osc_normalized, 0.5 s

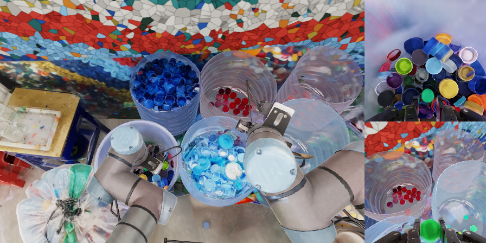R 471 -224 394, 42 -38 -82, -67 -75 1, 29. L 515 137 122, 0 0 -100, -71 71 0, 29. Camera 299 41 1005, 37 -9 -92, -23 -97 0

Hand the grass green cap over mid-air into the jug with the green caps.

[-0.014, -0.185, 0.001, 0.000, 0.000, 0.000, 1.00, -0.002, 0.003, -0.005, 0.000, 0.000, 0.000, 0.32]
